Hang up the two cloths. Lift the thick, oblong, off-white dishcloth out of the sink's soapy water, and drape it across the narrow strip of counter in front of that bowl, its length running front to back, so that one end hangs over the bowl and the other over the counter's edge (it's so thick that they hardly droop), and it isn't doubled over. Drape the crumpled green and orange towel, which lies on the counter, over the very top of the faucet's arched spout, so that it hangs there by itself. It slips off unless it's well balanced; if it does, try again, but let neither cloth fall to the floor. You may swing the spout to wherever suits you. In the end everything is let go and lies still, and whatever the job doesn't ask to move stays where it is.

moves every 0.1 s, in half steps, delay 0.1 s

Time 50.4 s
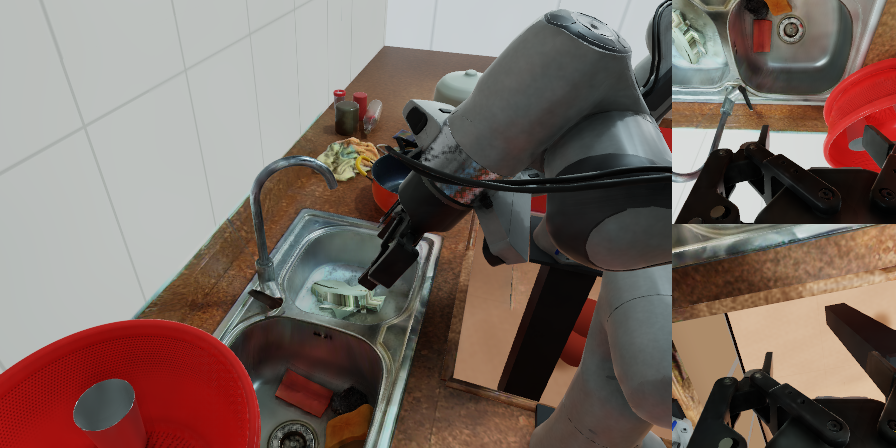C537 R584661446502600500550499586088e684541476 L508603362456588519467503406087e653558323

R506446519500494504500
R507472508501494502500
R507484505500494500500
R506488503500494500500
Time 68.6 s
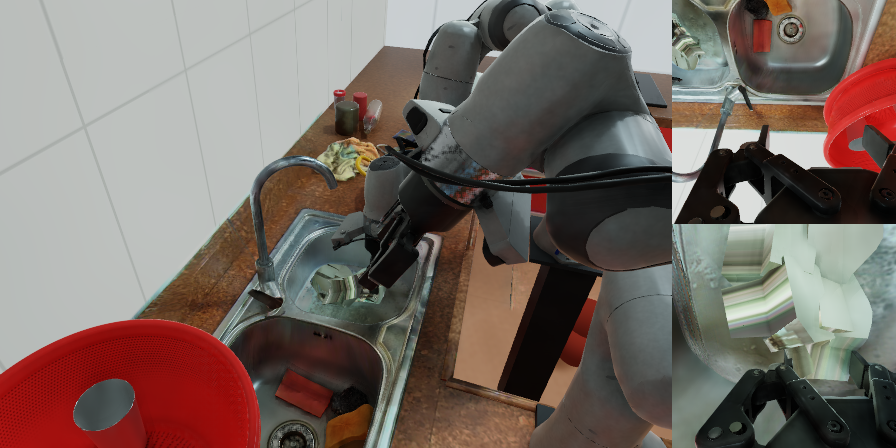C537 R525717469501600491535508593055e585561501 L508603362456588519467503406087e653558323

R506360490515506503490
R511360491510506506490
R515360494506506506490
R516366496504504507490
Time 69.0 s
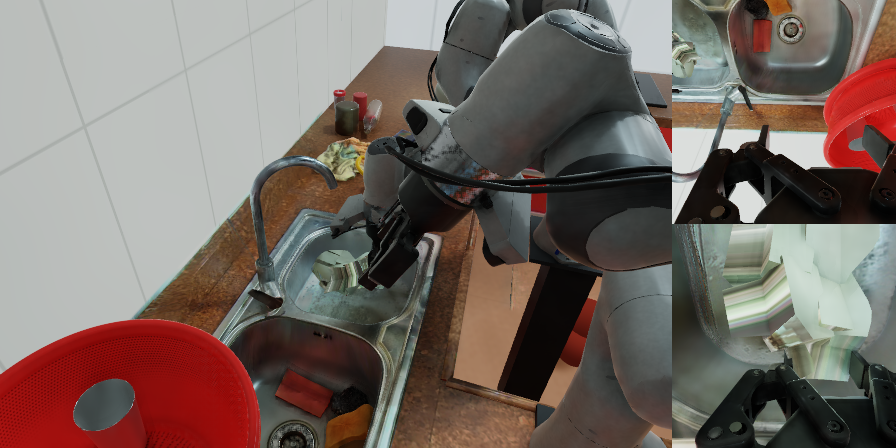C537 R526701467503600498536501593055e595550496 L508603362456588519467503406087e653558323

R517372497504502507490
R510404501504500507490
R505434501505500509490
R499458503502500508490
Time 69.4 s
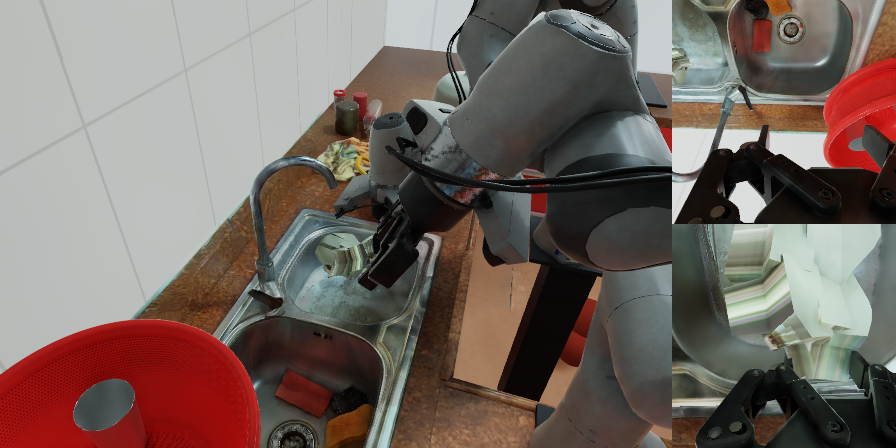C537 R528687466504600499537500593055e606542494 L508603362456588519467503406087e653558323

R497472502502500508490
R493476500501502506490
R490474499502502508490
R489474497501500509490
